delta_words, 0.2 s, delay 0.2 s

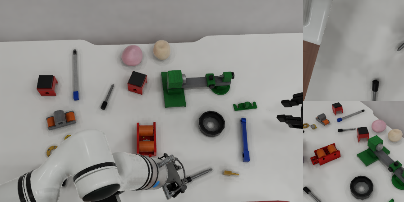R 296 606 278, -61 75 28, 41 0 91, 33. L 61 688 156, 42 89 18, -40 1 92, 26. Camera 796, 0 90 45, 100 0 0

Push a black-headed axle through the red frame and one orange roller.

R right 0 close 1 L right 4 down 6 tipaway 0 close 1
